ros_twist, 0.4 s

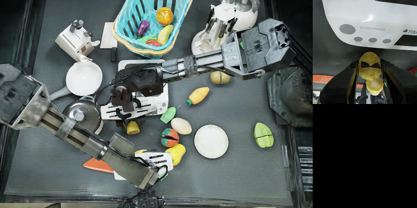R -105 49 23, -27 -5 -96, 18 -98 0, 30. L -196 19 24, 27 6 -96, 19 -98 -1, 30. Camera -296 -23 818, 32 0 -95, 1 -100 0

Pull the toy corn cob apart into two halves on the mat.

right_twist: {linear: {x: 0.000, y: 0.001, z: -0.001}, angular: {x: 0.00, y: 0.00, z: 0.00}}
right_gripper: {position: 0.050}
left_twist: {linear: {x: -0.001, y: 0.000, z: 0.000}, angular: {x: 0.00, y: 0.00, z: 0.00}}
left_gripper: {position: 0.050}
